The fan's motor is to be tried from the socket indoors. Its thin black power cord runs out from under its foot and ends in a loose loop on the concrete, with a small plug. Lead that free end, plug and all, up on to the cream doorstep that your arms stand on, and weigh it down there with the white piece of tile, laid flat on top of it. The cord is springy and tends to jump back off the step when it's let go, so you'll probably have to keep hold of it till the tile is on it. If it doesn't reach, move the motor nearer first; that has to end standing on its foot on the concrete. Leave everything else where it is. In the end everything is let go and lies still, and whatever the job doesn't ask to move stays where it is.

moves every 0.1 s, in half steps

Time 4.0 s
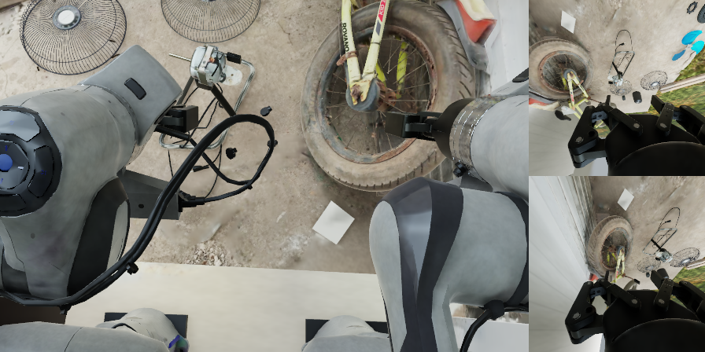C574 R559644310501588547400499505088e541600161 L461643314502587550400499505088e437600164

L498530506496510504460
L497560512494520506460
L495600522489534509460
L494626530487542511460
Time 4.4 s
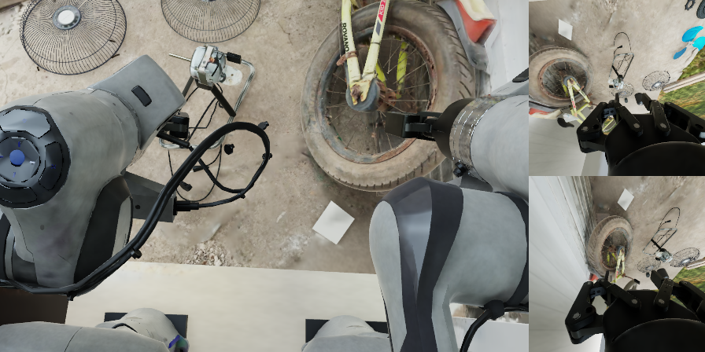C574 R559644310501588547400499505088e541600161 L460651315503588547401495514051e436598167

L496642534485548511472
L496648536483550513479
L496648536483550513494
L496646538483550515500
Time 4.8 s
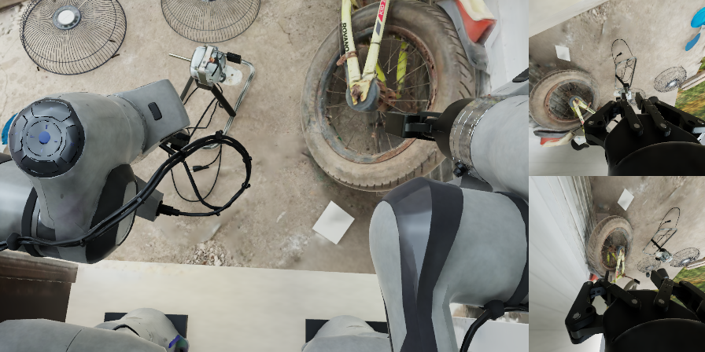C574 R559644310501588547400499505088e541600161 L459672318507592539408491538026e432587180

L496644538483550515500
L496646538483552515500
L496646540483552515500
L494648540483550515500
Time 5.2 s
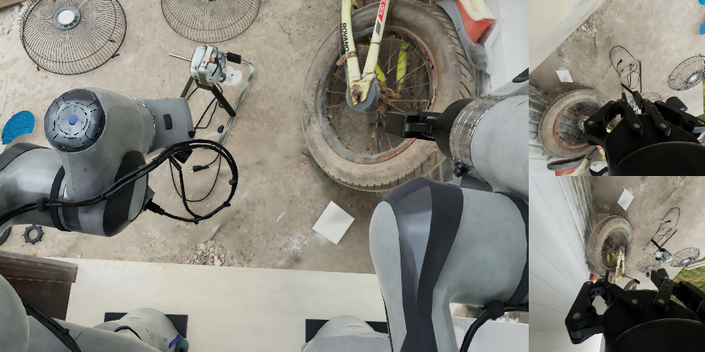C574 R559644310501588547400499505088e541600161 L458691321509595530419489558026e432577199

L491648544483550517500
L491646548483550517500
L491646552483550519500
L491648554483550517500
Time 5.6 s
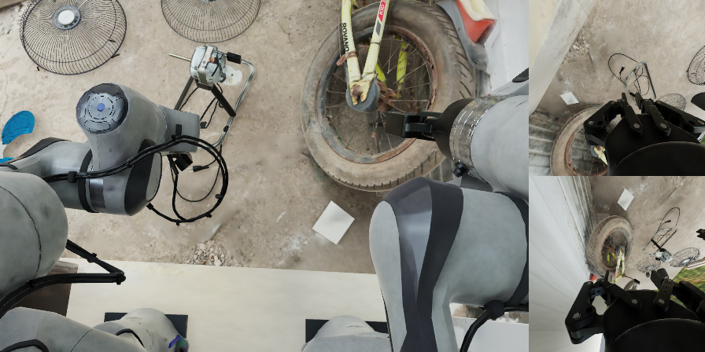C574 R559644310501588547400499505088e541600161 L457715325508598518440490579026e437574231

L491650554485548517500
L489652553485548517500
L487654551487548519500
L489654549487548517500
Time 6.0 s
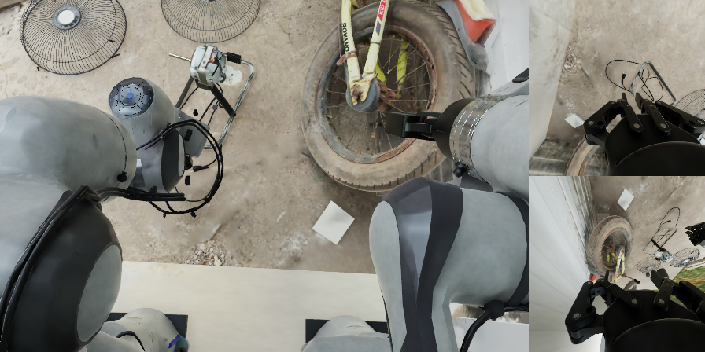C574 R559644310501588547400499505088e541600161 L455736329503600509462493592026e448580258

L491654544487540513500
L492654540489532509500
L492656534492520504500
L494660528494512500500
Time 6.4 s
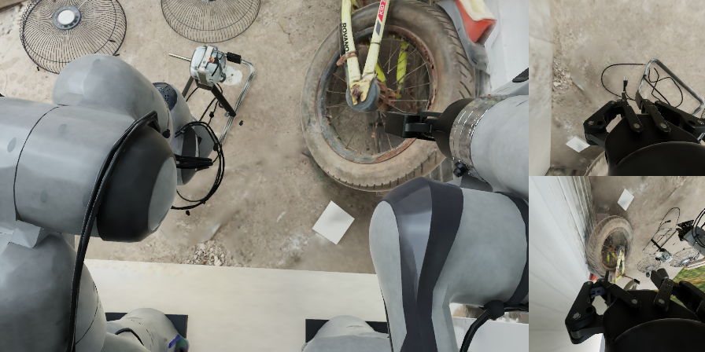C574 R559644310501588547400499505088e541600161 L455757333499600502477498597026e454595279

L497648522496506498500
L497634518
L499604518
L501578516500502498500
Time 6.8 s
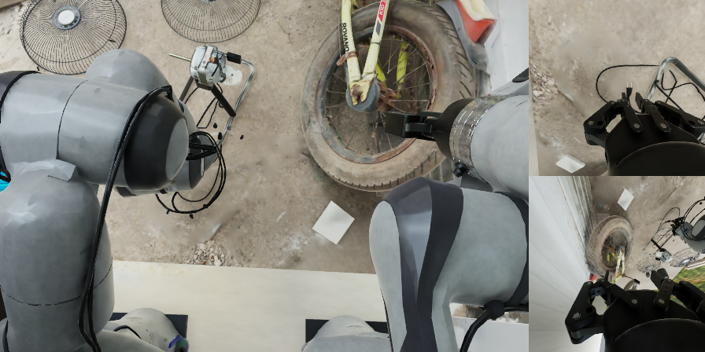C574 R559644310501588547400499505088e541600161 L454777333499600500478500597026e453610293

L503544516
L501520516
L499504514
L499496510
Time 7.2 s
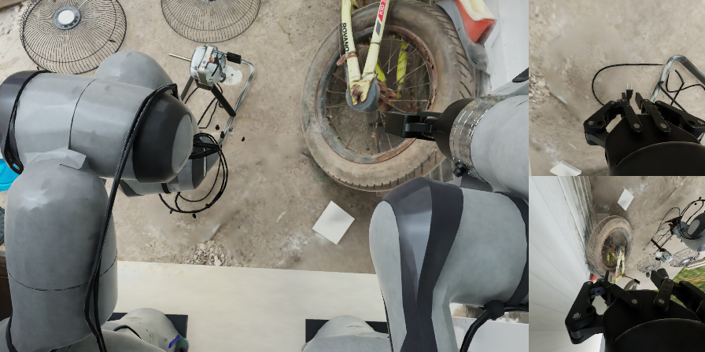C574 R559644310501588547400499505088e541600161 L454781334499600499478501597026e453615296

L498496508
L498496506
L498496506
L500498504
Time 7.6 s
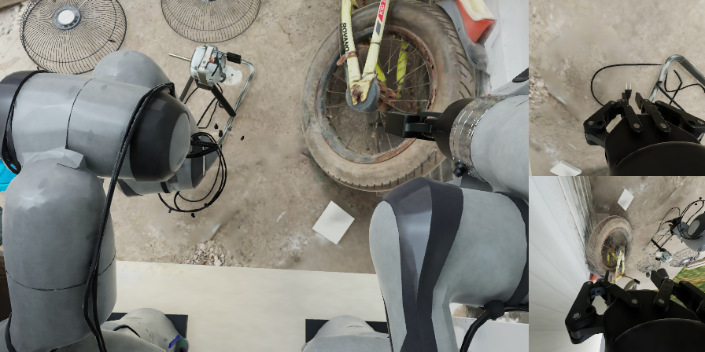C574 R559644310501588547400499505088e541600161 L454781335500600500478500598026e452615296

hold
hold
hold
hold
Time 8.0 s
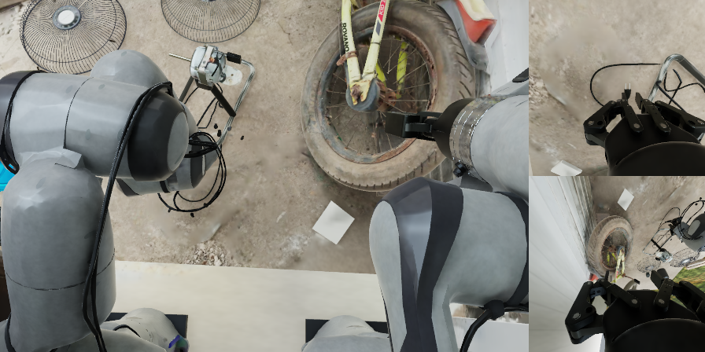C574 R559644310501588547400499505088e541600161 L454781335500600500479500598026e452615296

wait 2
L500504500
L502510500
L504514500
L506520500
L506526500
L506530502500496500500
L504530502
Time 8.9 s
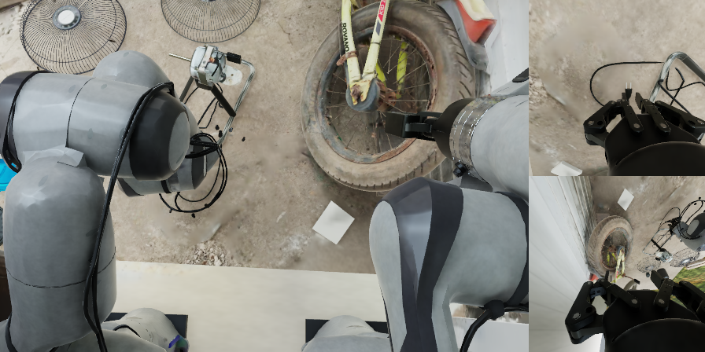C574 R559644310501588547400499505088e541600161 L455782335500600500479500598026e452616296

L502526502
L502524502
L502520502
L502520502
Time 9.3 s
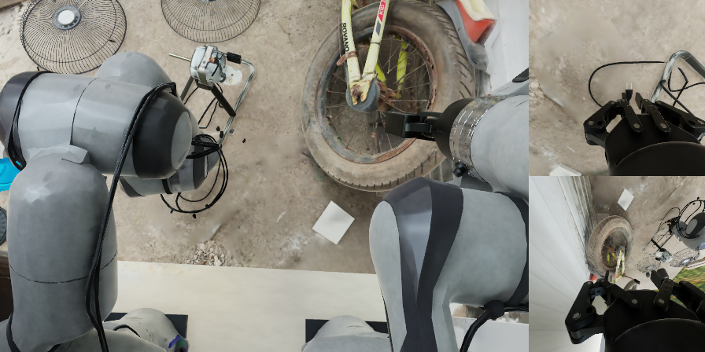C574 R559644310501588547400499505088e541600161 L455784335500600500479500598026e452618297

L500520502
L500520500
L500520500
L500522500
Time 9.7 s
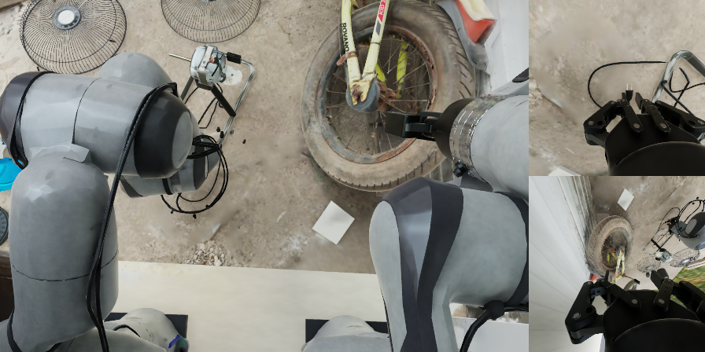C574 R559644310501588547400499505088e541600161 L455785335500600500479500598026e452619298

L502522502
L502522502
L502522502
L500520500
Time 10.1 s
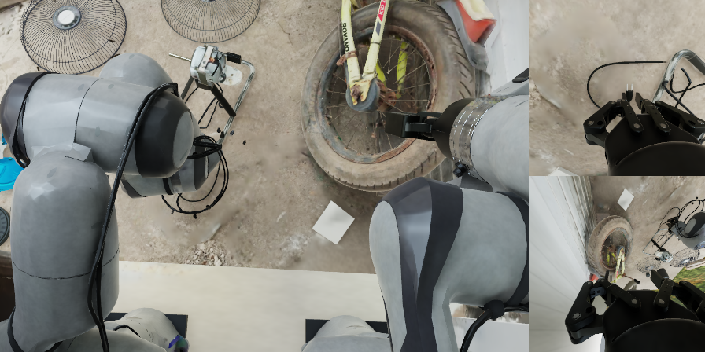C574 R559644310501588547400499505088e541600161 L455786335500600500479500598026e452619298

L500524500
L500526500
L500528500
L500530500
L500500500500500500500
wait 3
